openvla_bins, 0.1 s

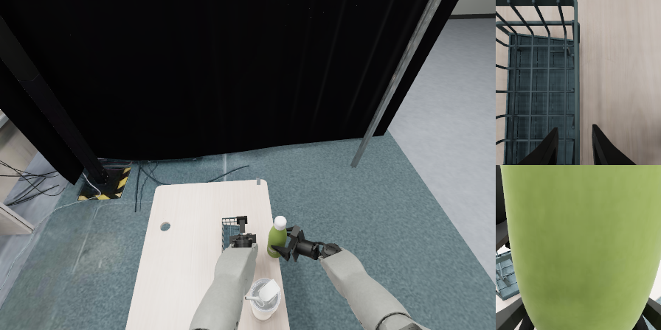R 119 294 967, -84 -12 53, 47 -65 59, 71. L -21 319 1016, -4 20 98, 100 -5 5, 28. Base. Camera 1069, 0 -66 -75

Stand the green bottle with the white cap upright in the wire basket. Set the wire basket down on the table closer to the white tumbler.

128 128 128 128 128 128 83 128 127 126 127 128 128 85 128 128 128
